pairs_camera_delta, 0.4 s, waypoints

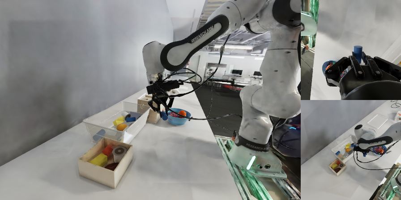R 69 75 624, 20 93 30, -97 23 -5, 28. Camera 366, 8 -96 -28

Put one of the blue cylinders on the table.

position x=+12 y=+55 z=+20 rotation rx=+0.3 ry=-1.0 rz=+1.6 grip=-28
